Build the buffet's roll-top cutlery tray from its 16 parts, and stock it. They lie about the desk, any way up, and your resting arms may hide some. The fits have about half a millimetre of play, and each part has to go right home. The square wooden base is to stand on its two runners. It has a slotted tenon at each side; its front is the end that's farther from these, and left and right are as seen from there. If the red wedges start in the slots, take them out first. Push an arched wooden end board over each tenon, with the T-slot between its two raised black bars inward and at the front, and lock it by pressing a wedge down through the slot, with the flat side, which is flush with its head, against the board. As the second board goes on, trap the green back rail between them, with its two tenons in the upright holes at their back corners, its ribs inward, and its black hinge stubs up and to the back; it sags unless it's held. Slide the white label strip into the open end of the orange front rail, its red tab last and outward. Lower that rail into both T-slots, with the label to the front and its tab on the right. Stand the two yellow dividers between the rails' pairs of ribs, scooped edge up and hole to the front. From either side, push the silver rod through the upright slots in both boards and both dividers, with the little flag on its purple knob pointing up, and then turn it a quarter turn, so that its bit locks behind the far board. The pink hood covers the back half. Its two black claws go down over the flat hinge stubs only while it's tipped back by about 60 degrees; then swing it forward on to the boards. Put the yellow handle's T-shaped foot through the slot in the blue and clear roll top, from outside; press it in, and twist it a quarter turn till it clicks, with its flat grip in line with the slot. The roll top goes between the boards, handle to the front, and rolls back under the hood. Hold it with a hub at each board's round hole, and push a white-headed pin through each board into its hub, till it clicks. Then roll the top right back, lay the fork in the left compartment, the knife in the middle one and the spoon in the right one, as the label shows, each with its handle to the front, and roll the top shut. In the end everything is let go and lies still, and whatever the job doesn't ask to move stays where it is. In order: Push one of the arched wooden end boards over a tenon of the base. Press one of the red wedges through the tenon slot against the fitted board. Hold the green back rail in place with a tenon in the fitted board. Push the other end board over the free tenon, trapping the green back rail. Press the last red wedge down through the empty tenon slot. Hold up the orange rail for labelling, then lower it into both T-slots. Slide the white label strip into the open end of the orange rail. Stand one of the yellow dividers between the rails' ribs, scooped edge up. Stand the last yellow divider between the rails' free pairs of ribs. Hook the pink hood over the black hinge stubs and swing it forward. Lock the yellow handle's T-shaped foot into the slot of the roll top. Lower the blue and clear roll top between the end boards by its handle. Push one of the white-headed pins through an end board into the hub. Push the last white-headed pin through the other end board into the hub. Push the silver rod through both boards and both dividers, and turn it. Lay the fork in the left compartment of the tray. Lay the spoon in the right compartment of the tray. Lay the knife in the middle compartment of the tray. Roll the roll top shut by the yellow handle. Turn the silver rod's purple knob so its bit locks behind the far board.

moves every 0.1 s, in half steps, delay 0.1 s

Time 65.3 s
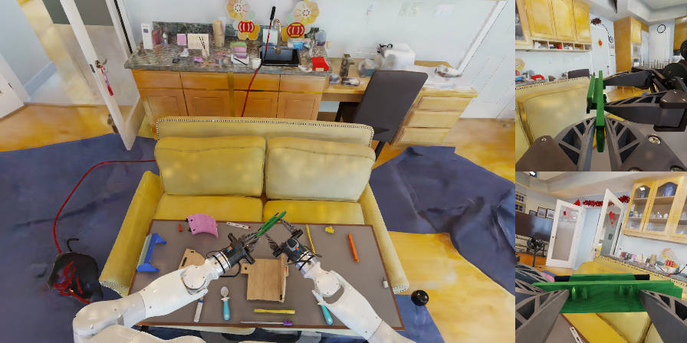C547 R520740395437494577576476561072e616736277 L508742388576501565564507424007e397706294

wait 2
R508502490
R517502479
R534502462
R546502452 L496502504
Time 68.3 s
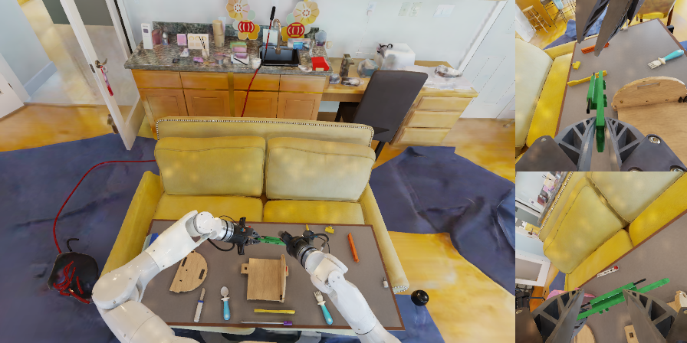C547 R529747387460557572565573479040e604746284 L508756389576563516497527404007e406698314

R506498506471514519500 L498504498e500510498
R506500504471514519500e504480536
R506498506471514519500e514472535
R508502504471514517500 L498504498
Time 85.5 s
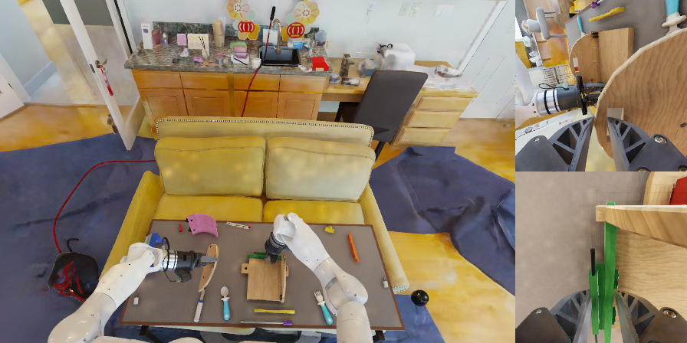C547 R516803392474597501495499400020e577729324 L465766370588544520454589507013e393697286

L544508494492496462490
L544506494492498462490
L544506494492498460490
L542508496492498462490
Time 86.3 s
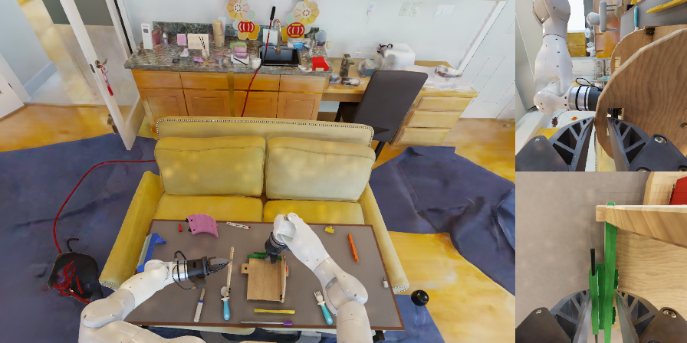C547 R516803392474597501495499400020e577729324 L479768369598504521495600501013e398709297

L510524498
L508518498500500496490
L508514498
L508518498498500496490
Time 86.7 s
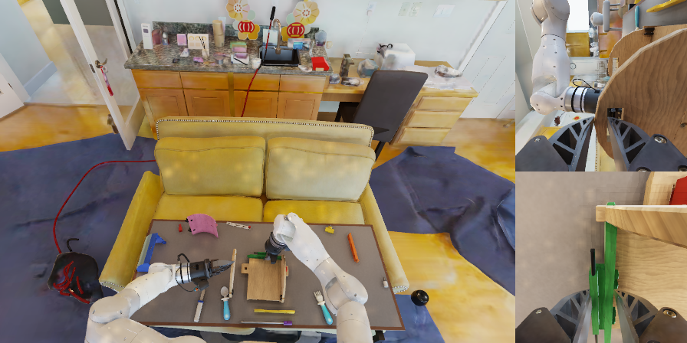C547 R516803392474597501495499400020e577729324 L481771369598502521498600500013e401712300

L506516498
L506516498
L502510498
L502504498
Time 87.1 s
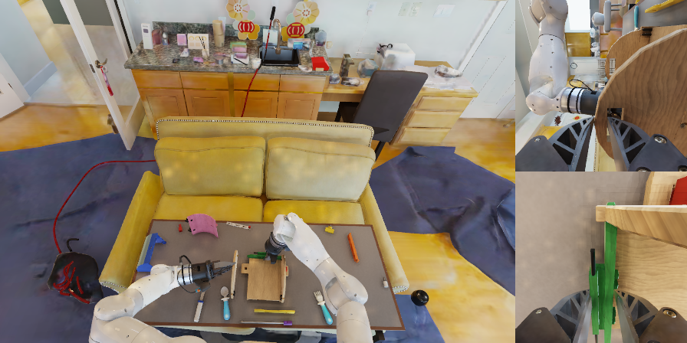C547 R516803392474597501495499400020e577729324 L482774369598501521500600500013e402714301

hold
hold
hold
hold
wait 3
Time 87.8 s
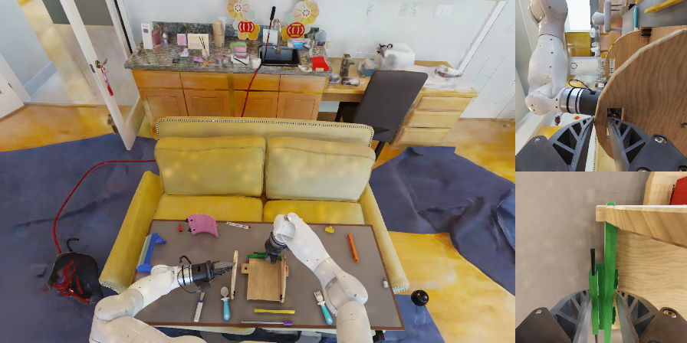C547 R516803392474597501495499400020e577729324 L482774369598500521500600499013e402714301

hold
L498498500502500498490
L498496502504498498490
L506506502
L516514499
L524516499
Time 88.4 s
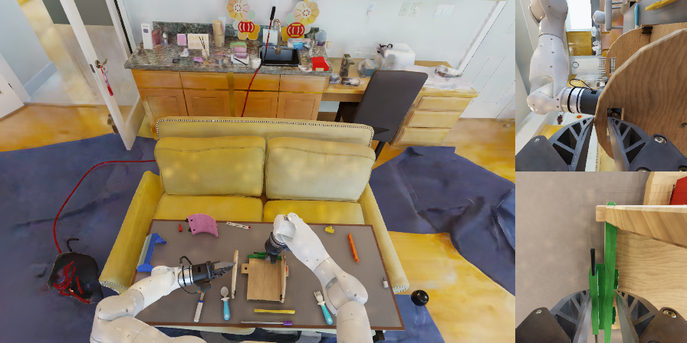C547 R516803392474597501495499400020e577729324 L483775369597499522501600501013e403715302

L522518499
L512516499
L504516502
L506510502
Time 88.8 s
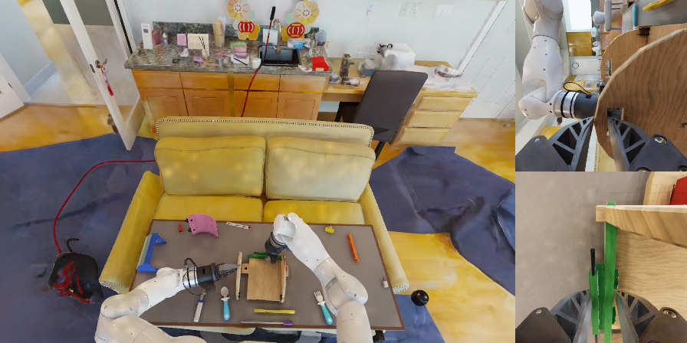C547 R516803392474597501495499400020e577729324 L486778369598499522501600501013e404717303

L512504499
L516502499
L518502497
L512502497
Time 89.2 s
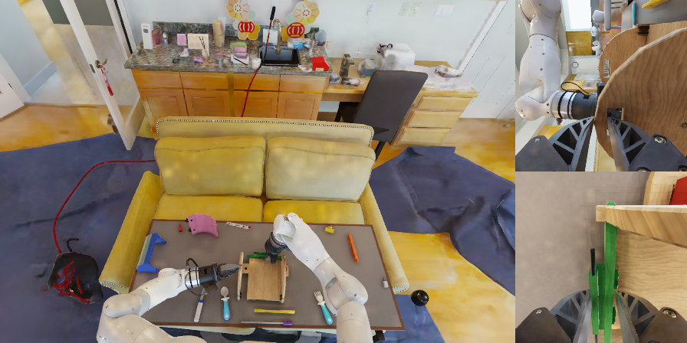C547 R516803392474597501495499400020e577729324 L489779369597499523501600501013e405718304

L510502498
L512500499
L514502497
L514502497
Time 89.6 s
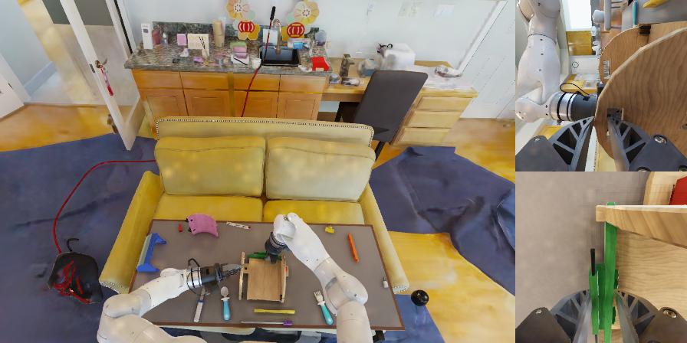C547 R516803392474597501495499400020e577729324 L490779369597499523501600501014e405718304

L510502498
L508502498
L506502498
L504502498
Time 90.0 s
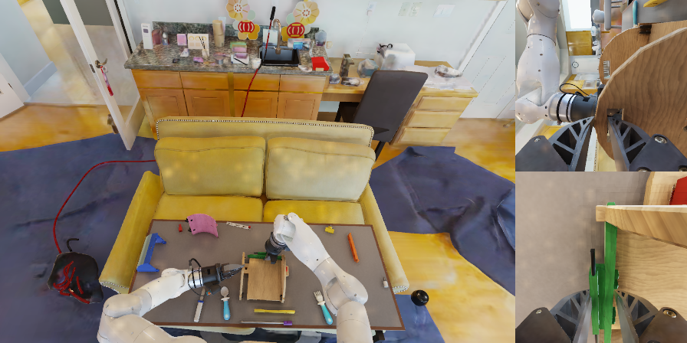C547 R516803392475597501495499400020e577729324 L491779369597499523501600501014e405718304

L504502498
L504502498
L504502498
L504502498
L504502498
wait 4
L498502498500502498490
L496502498498502496490
L490502500498502494490
L488504499498502494490
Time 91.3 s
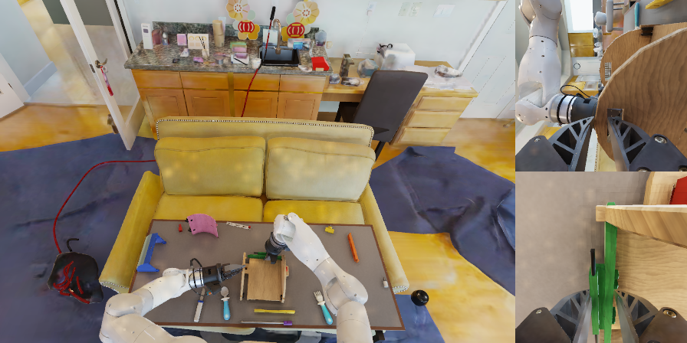C547 R516803392475597500495499400020e577729324 L492779369598497521503600501014e406719305

L492504498
L494504498
L496504498
L496504498
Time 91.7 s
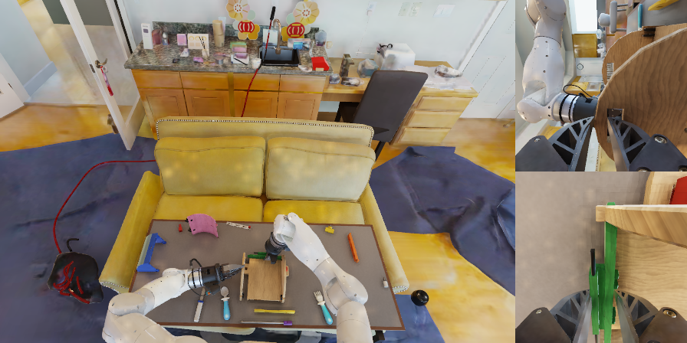C547 R516803392475597500495499400020e577729324 L491779369598495521505600500014e407721305

L496504498
L496504498
L496504500
L496504500
L496504500
L498502500
L498502500
L498504500
L496504500
L496502500500500502514
L498502500500500502511
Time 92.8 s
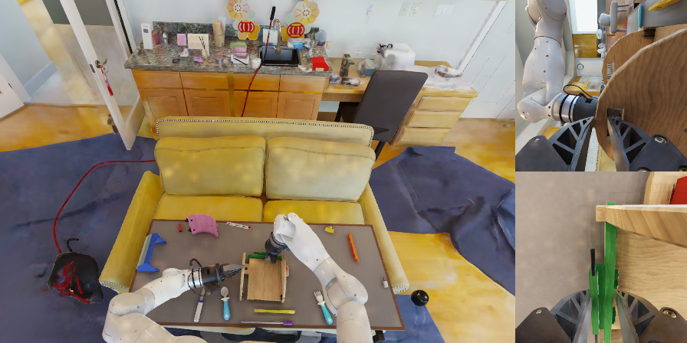C547 R516803392475597500495499400020e577729324 L491779368598495520506600500014e407721305

L496502500500498500507
L496496504
L496496504
L496496504
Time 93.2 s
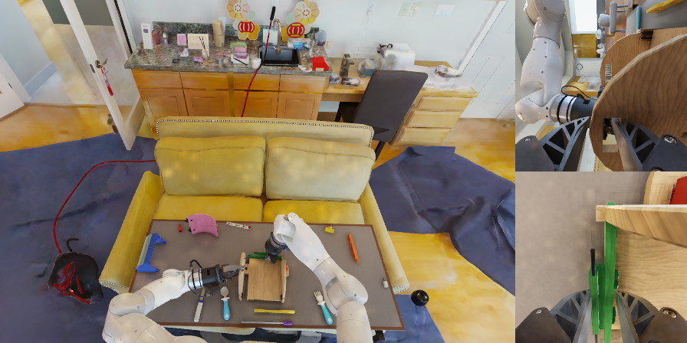C547 R516803392475597500495499400020e577729324 L491780368598495520505600499023e407721305

L484496503
L472496499
L446498496
L430498491
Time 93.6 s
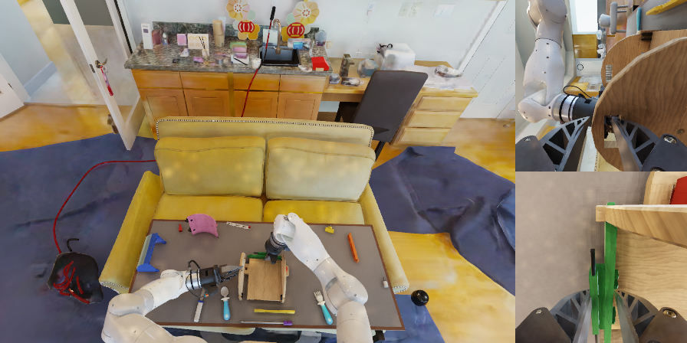C547 R516803392475597500495499400020e577729324 L488779367598494520506600500023e407720305

L450508502486496507534
L481516513470494511534
L499508516466492510521
L499508516466492508500
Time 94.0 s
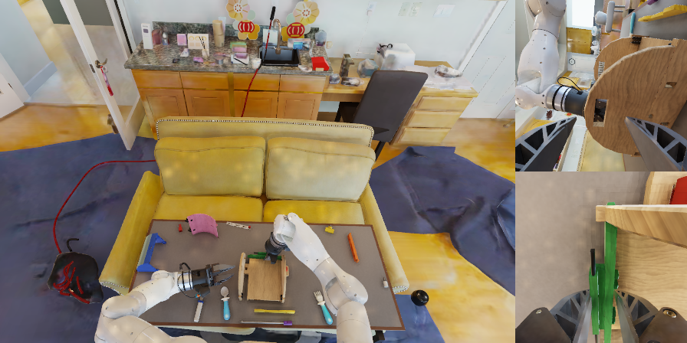C547 R516803392475597500495499400020e577729324 L481783367597503523500599485055e404717302

L499510514466492508500
L499510516466492510500
L499510516466494510500
L499508516466494510500
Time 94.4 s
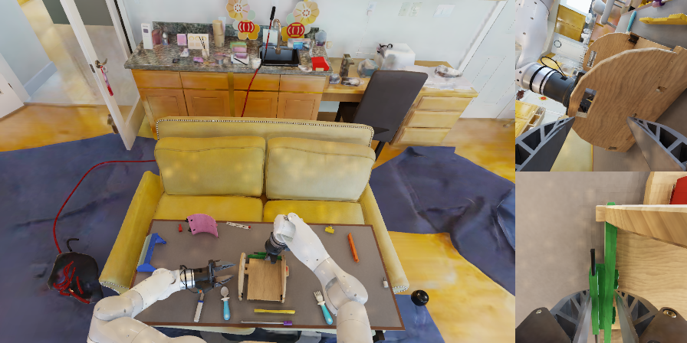C547 R516803392475597500495499400020e577729324 L481787369595517525495591459057e401713301

L499510516466492510500
L499510516466492510500
L499510514466492510500
L499510516466492510500
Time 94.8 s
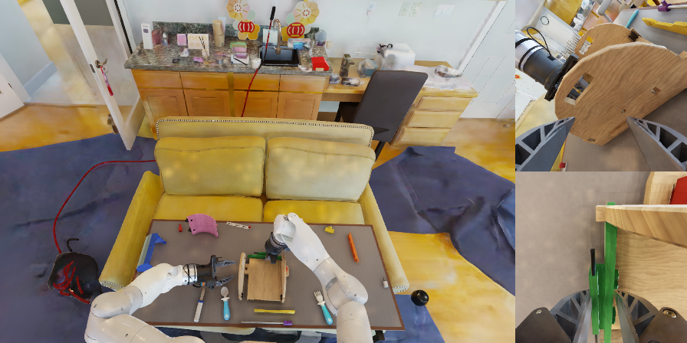C547 R516803392475597500495499400020e577729324 L481791371592530524491576436057e401709303

L501514516466492510500
L503514516466494510500
L501514516466494510500
L499514520466492510500
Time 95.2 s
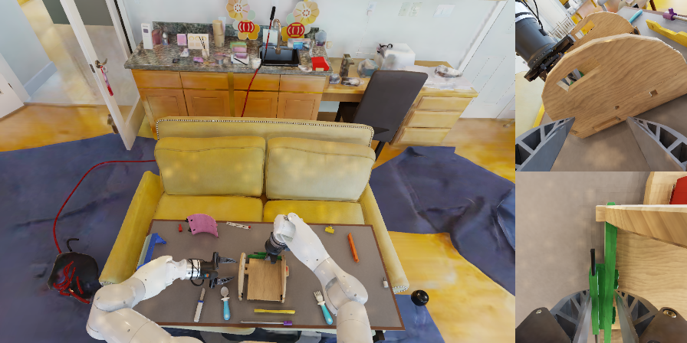C547 R516803392475597500495499400020e577729324 L482795373589542518490556418057e403706307

L499516520466492510500e513502517
L499516518466492512500e515506519
L501512522466490510500
L503510522466492510500
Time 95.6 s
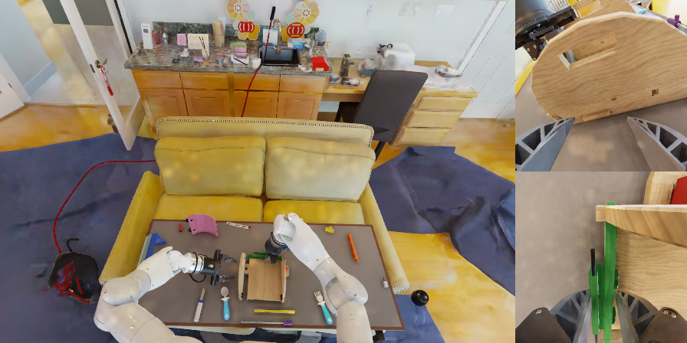C547 R516803392475597500495499400020e577729324 L482799374584553509491532406057e406706312

L501514520466492512500
L501514520466492512500
L509514516478494507500
L511512516492496502500
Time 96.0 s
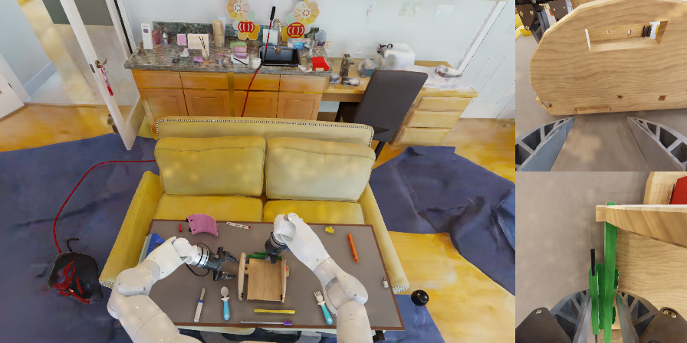C547 R516803392475597500495499400020e577729324 L484803376580560499493507400057e412707318

L510512510496496500500
L508510510496496502500
L508508510496496502500
L508506510
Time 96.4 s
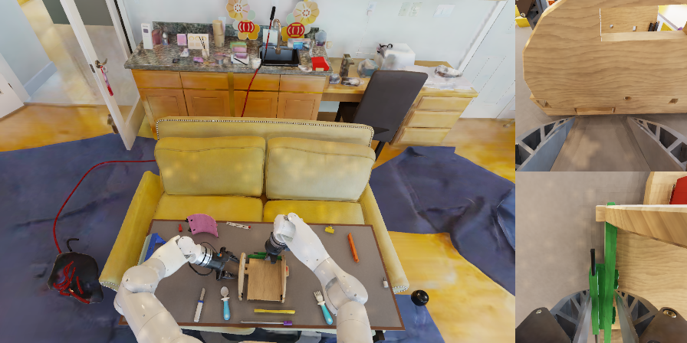C547 R516803392475597500495499400020e577729324 L486806377579561497494503400057e415709321

L508506508496498500500
L508506510
L504502510
L498498508
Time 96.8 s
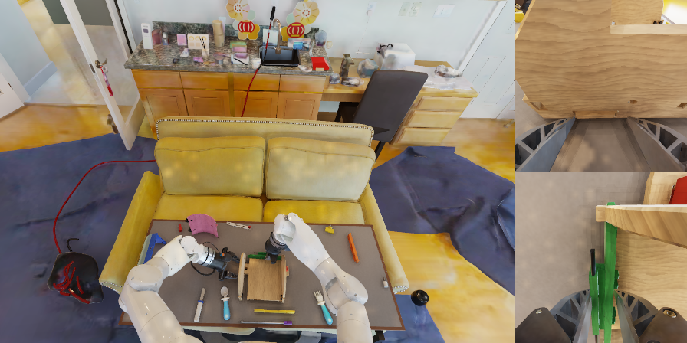C547 R516803392475597500495499400020e577729324 L488808377579561496494500400057e417710322

L498496508
L498496508
L498496508
L498496508
L498496508
L498496508
L498498506
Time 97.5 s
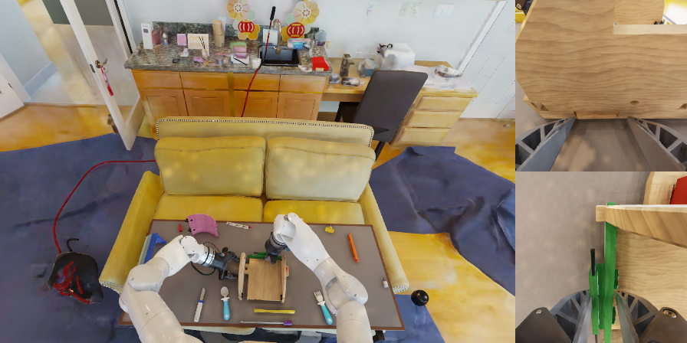C547 R516803392475597500495499400020e577729324 L488808377579561496495500400057e417710322

L498498502
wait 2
L500492504
L500486506
L506488504
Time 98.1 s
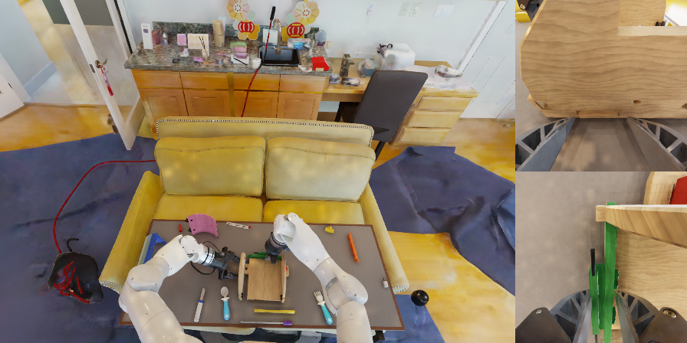C547 R516803392475597500495499400020e577729324 L488807378579561497495500400057e417710322

L510494502
L512498499
L514498501
L516498499
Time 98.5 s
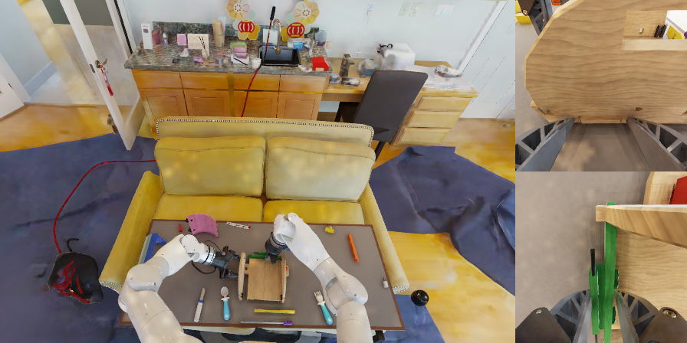C547 R516803392475597500495499400020e577729324 L489806378579561497496500400057e417709322

L516496499
L516496499
L518498499
L516498499
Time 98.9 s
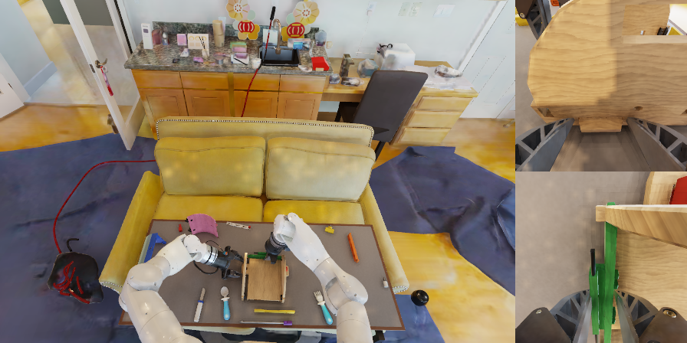C547 R516803392475597500495499400020e577729324 L492806378579561497496500400057e417709323

L516498499
L518498499
L520496499
L520496497
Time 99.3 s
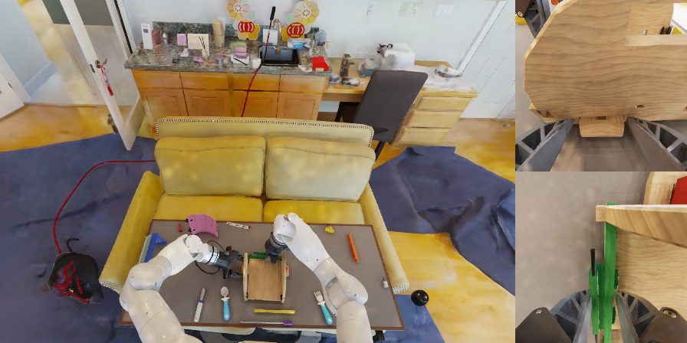C547 R516803392475597500495499400020e577729324 L493807378579562497497500400057e418709323

L518494497
L518494497
L518494495
L518494495
L518494495
L518494495
L518494495
L518492495
L518494495
L518494495
L518492495
L518494495
R500500498498498500490 L508492496
R500498498 L502492496
L500492496
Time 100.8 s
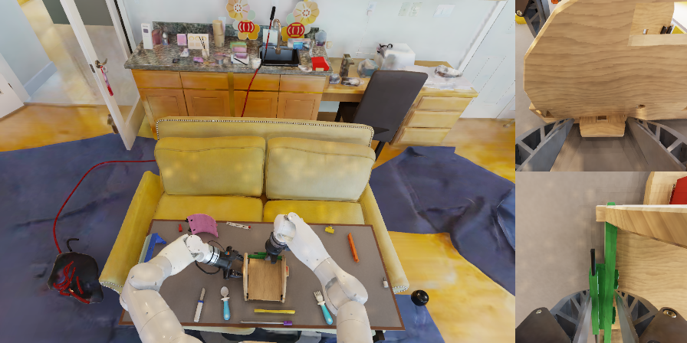C547 R516803392474597500496499400020e577728324 L493807378578562497496500400057e418709323

L506494500
L512496499
L516496499
L518496499
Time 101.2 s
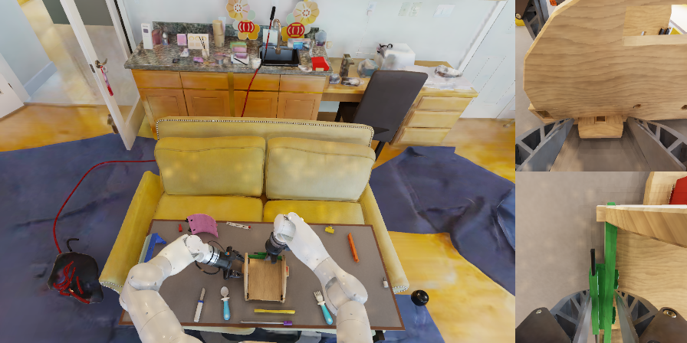C547 R516803392475597500496498400020e576728324 L493806378579562497496500400057e418709323

L520496499
L522494499
L518494497
L518494497
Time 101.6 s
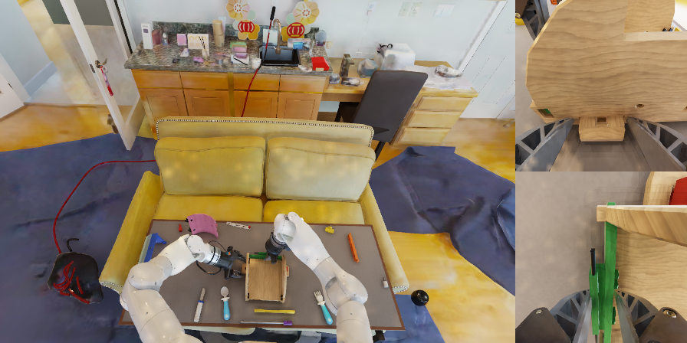C547 R517803392475597499496498400020e576728324 L494806378578562497497500400057e418709323

L516494497
L516494497
L516494497
L516494497
L516494497
L516494497
L516494497
L516494497
L516494497
L516494497
L516494497
R498500500500500500514 L516494497
R498500500500500500512 L516494497
R500500500500500500510 L516494497
R510502506 L504498500
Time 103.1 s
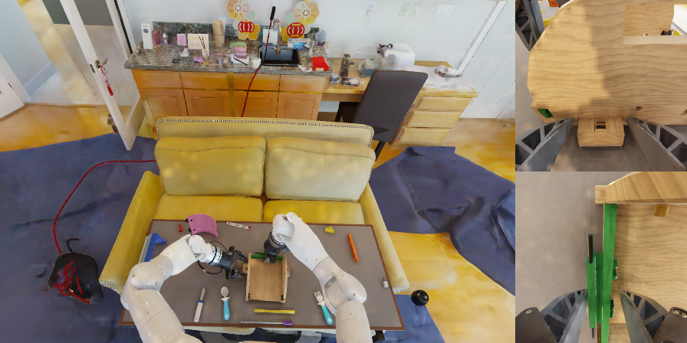C547 R515803391474597499497498400030e576728324 L496806378579561497496500400057e418709324

R510502506
R510502506
R514488505
R516476505
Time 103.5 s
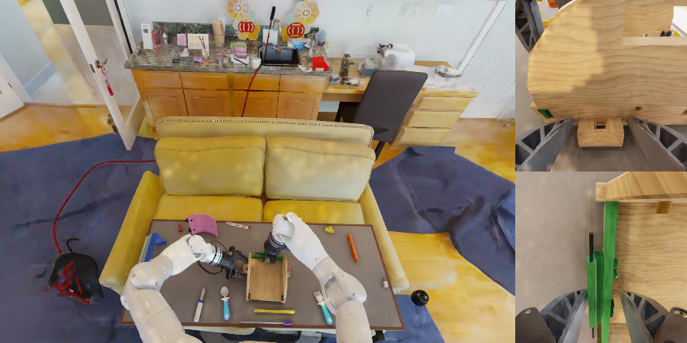C547 R515803391474597499497498400031e576728325 L496806378579561497496500400057e419709324

R522452507
R524434505
R520440507512486499495
R514454505520472501495
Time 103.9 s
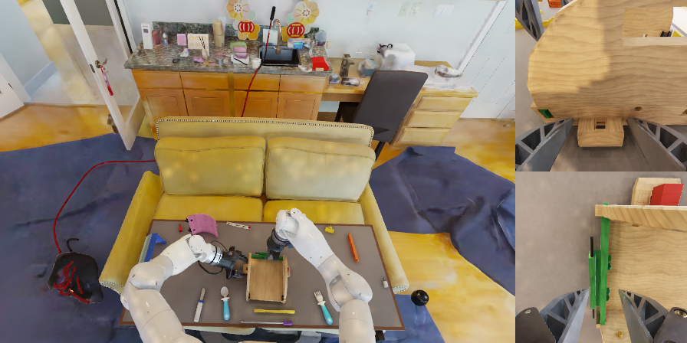C547 R518794391474597499499499400030e580725325 L496806378579561497496500400057e419709324

R512464501520468499500
R514466503520468499500
R512464503522468499500e540480494
R514464505522468499500e542478492
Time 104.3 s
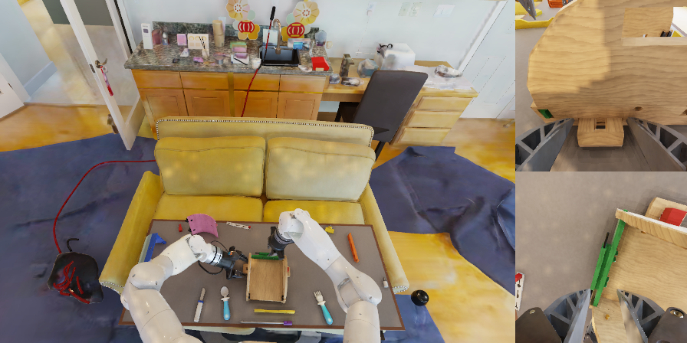C547 R519786390473596506523513403027e587724323 L496806378579561497496500400057e419709324

R514464503522466497500
R514464501522468499500
R518464501522468499500
R520466501522468499500
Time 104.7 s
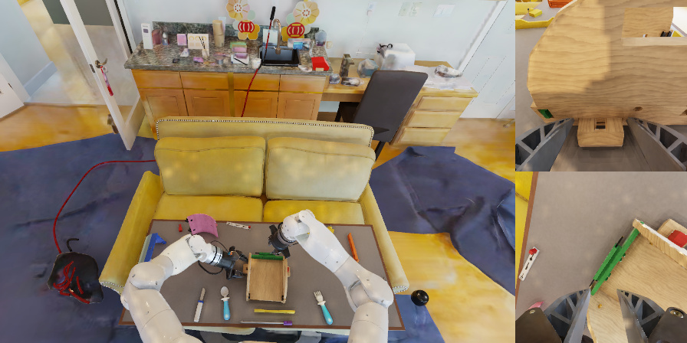C547 R521779390471595513546526415027e594720321 L496806378579561497496500400057e419709324

R524468499522468499500
R528470497522468499500
R530476495520468499500
R532480493520468499500
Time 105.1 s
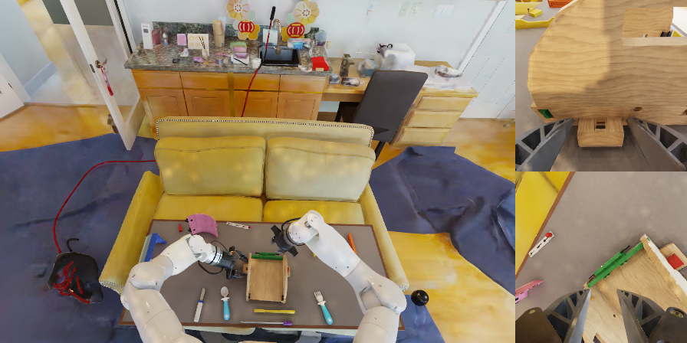C547 R524774388467592519566537434027e602719317 L496806378579561497496500400057e419709324

R532484493520472501500
R530490495516478499500
R526494495512482499500e529486479
R516494499508490500500e519486487
